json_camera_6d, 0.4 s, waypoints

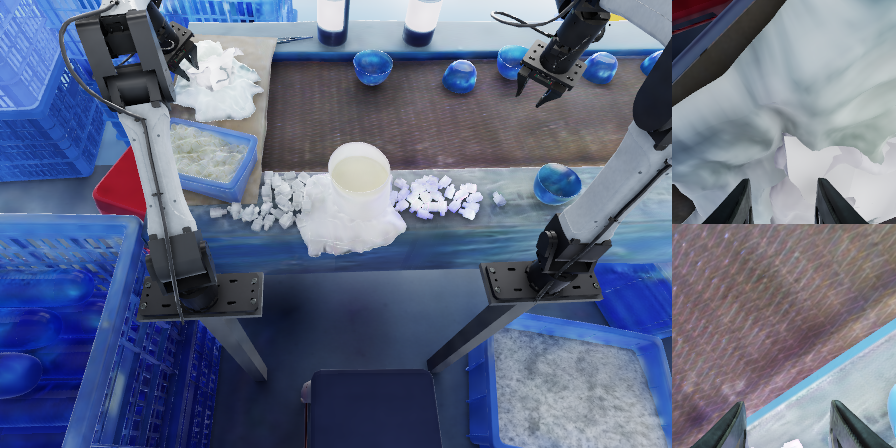R 391 -259 786, -4 38 93, 81 56 -19, 41. L -341 -355 907, 17 28 94, 57 -81 14, 32. Camera 705, 4 -51 -86
{"right": {"position": [0.391, -0.259, 0.786], "rotation": [0.591, -0.738, 0.325, 0.806, 0.561, -0.192], "gripper": 0.041}, "left": {"position": [-0.341, -0.355, 0.907], "rotation": [-0.804, -0.514, 0.298, 0.570, -0.809, 0.141], "gripper": 0.032}}

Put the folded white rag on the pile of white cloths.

{"right": {"position": [0.391, -0.258, 0.786], "rotation": [0.590, -0.739, 0.325, 0.806, 0.559, -0.193], "gripper": 0.042}, "left": {"position": [-0.342, -0.366, 0.868], "rotation": [-0.813, -0.515, 0.271, 0.561, -0.818, 0.129], "gripper": 0.033}}
